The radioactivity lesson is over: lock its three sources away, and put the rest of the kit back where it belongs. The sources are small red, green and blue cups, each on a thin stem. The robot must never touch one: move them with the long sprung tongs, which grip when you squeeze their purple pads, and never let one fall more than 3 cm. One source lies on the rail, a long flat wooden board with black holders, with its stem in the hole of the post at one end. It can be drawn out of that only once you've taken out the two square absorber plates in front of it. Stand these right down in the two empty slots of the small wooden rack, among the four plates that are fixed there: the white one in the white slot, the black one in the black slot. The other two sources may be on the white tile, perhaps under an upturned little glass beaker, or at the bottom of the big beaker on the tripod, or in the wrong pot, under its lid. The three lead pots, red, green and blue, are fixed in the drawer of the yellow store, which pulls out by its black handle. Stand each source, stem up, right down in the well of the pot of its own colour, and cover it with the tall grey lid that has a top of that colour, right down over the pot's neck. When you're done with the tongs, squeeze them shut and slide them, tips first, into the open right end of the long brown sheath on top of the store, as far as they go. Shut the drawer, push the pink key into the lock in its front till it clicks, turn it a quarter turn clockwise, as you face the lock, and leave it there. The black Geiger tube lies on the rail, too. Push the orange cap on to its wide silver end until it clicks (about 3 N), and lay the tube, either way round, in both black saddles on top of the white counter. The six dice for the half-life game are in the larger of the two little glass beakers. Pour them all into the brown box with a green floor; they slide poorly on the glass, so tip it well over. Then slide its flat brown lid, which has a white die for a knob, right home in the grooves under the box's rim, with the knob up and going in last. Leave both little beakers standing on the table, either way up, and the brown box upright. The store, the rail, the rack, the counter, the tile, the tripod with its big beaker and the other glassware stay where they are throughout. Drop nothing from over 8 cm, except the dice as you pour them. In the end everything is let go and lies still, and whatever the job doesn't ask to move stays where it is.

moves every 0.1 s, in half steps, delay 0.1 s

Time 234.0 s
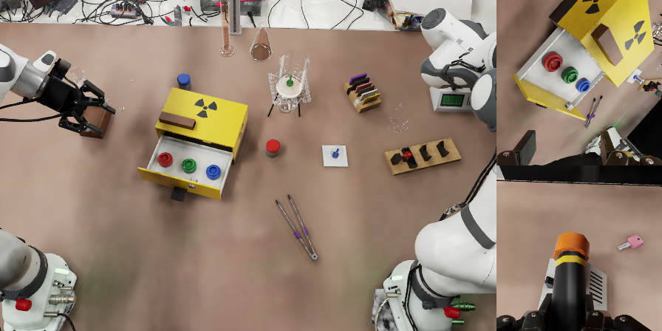C564 R687763466567574502504499400033e633653362 L406729397575564485561441553065e347623305

R506494523501512491490
R506496520499512490490
R508494517501512491490
R508494513500508493490
R507492507500506496490
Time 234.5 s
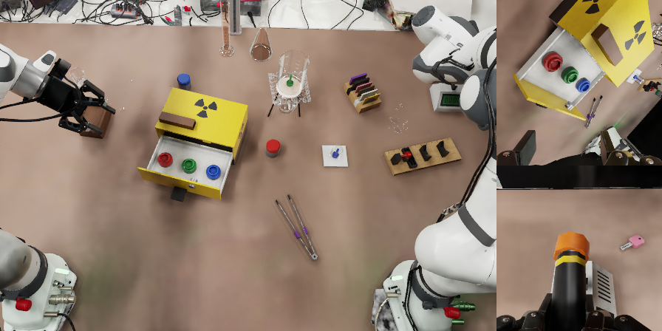C564 R686765469570571499499500400033e631657366 L406729397575564485561441553065e347623305

R511490502
R510486499
R509486497
R509486497
R507490497
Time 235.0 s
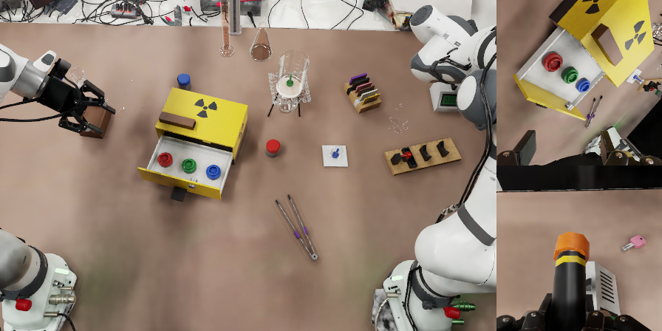C564 R687765470571570498497500400033e631659367 L406729397575564485561441553065e347623305

R504492498
R501496498
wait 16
R507520497
R512534496
R517546496
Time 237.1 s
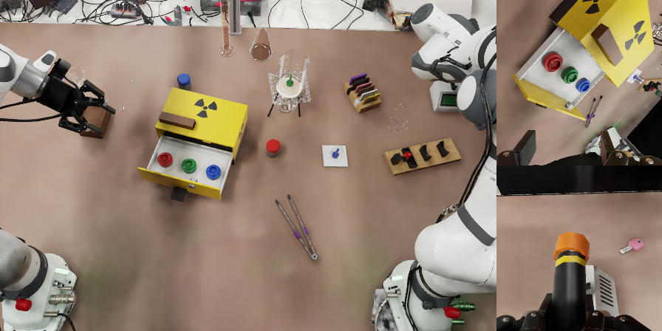C564 R687764470572570497496500400033e631659367 L406729397575564485561441553065e347623305

R517542499
R514542504
R511536509
R508532513
R508530513
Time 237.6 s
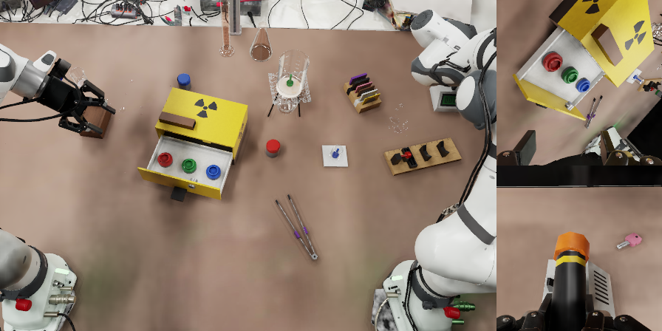C564 R689770468571570495496497400033e632661369 L406729397575564485561441553065e347623305

R509528515506498499490
R509528515507500497490
R509528515507500497490
R510526518507500497490
R510520518507498497490
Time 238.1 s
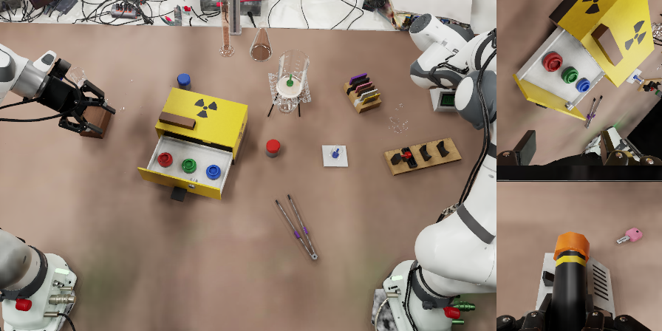C564 R689773467570571495496497400033e632663369 L406729397575564485561441553065e347623305

R509520515507498497490
R509518515507498497490
R508516513507498497490
R508516513507500497490
R508516513507500497490
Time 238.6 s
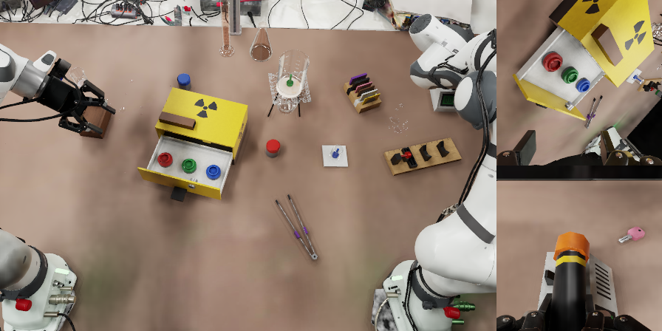C564 R689774468570571495496498400033e632663370 L406729397575564485561441553065e347623305

R510514511
R506510509
R504506505
hold
hold
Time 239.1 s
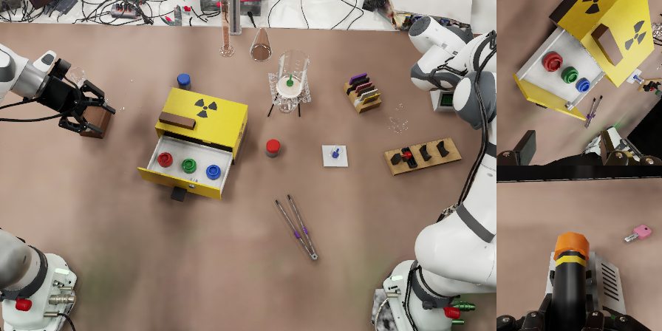C564 R690775470571570497496500400033e633665371 L406729397575564485561441553065e347623305

hold
R500502500498500499523
R500502500498500499523
R500502500498500499523
R500500500498500499516
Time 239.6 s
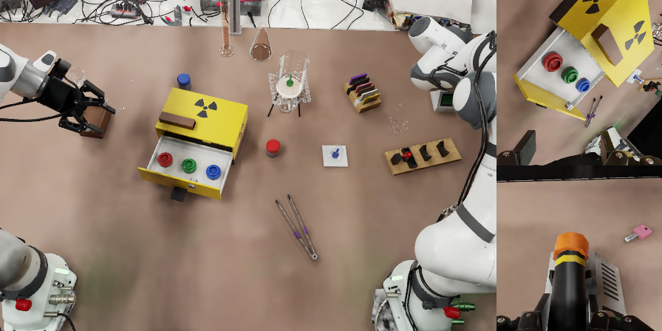C564 R690776470571570497496500400045e633665371 L406729397575564485561441553065e347623305

R499494502
R499488502
R498488499
R498490496
R498494496
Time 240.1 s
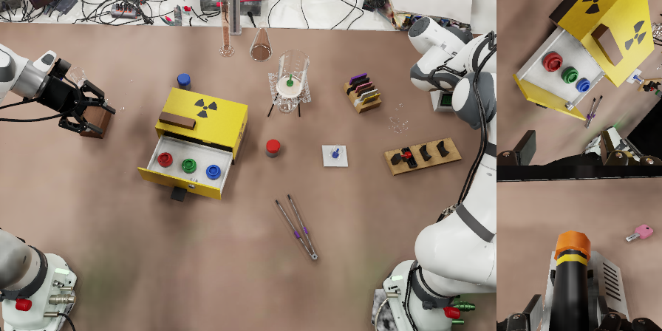C564 R690776470571570497496500400056e633666371 L406729397575564485561441553065e347623305

R496494495
R498496496
R498496496
R499496497
R499496497
R486454496
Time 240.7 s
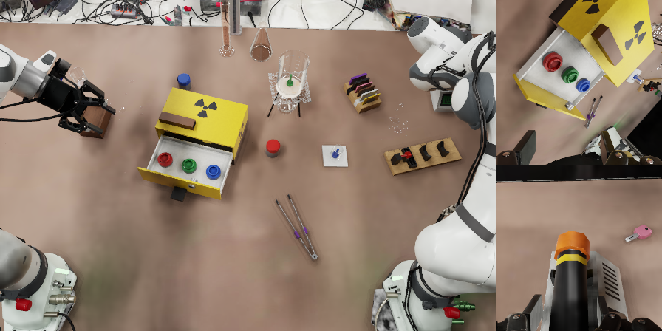C564 R690776470572570497496500400056e632665371 L406729397575564485561441553065e347623305

R472412496
R445410481498492506500
R423424464499486513500
R415454447496484517500
R409486434496482521500
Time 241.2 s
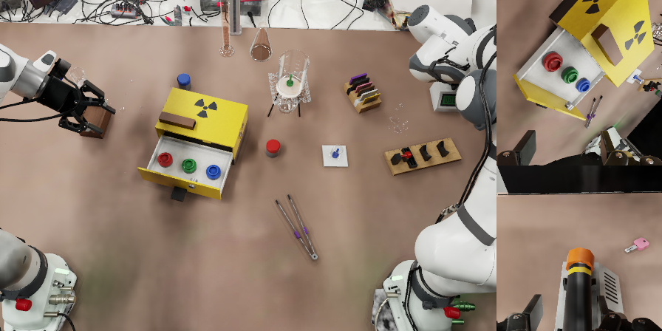C564 R684763471572569500500501400056e630658366 L406729397575564485561441553065e347623305

R407506430496480524500
R405516429495478526500
R406516427495478526500
R406514427495476526500
R407510430497476527500
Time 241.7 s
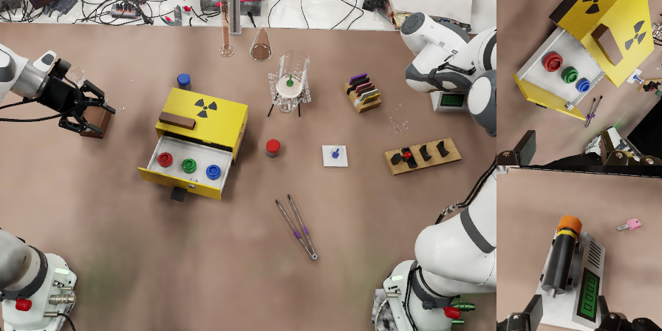C564 R668762462565576508513499401056e628646357 L406729397575564485561441553065e347623305

R407508430495476526505
R409506431495478526505
R408506433495478526500
R408506433494478524500
R409506434494476524500
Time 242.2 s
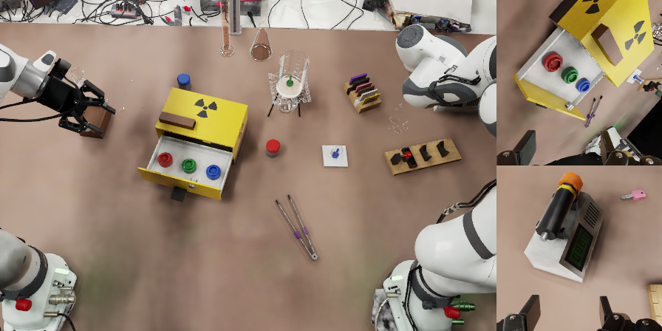C564 R652764452554583514528498404060e626638348 L406729397575564485561441553065e347623305

R408504436494476524500
R410502437495478523500
R410500437493478522500
R409500438493478522500
R410498440493478522500
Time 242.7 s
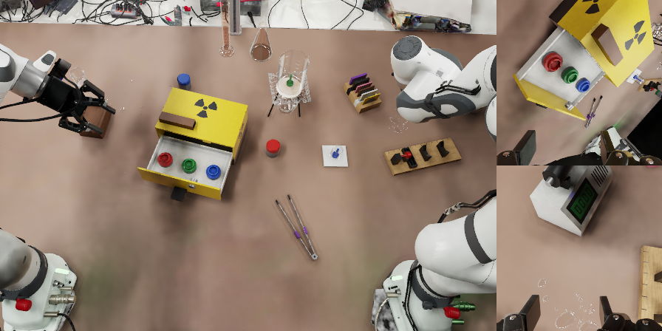C564 R635766441542589517543497410060e624633340 L406729397575564485561441553065e347623305

R412498441493478522500
R414498442493478522500
R413496443494476520500
R413496443492476519500
R413496443492478519500
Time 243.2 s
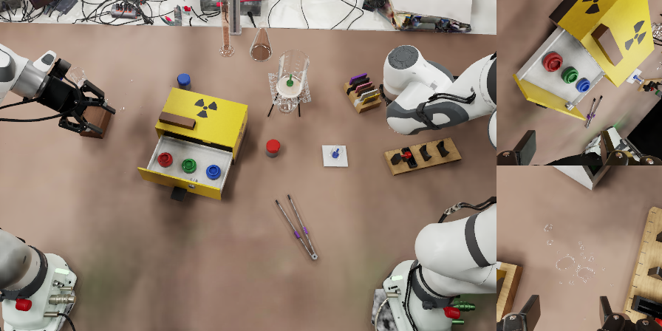C564 R619767431530594517556497417060e621629334 L406729397575564485561441553065e347623305

R413494446492478519505
R412494448492478519505
R414494449494478517505
R414494449492478516500
R414492449492478516500
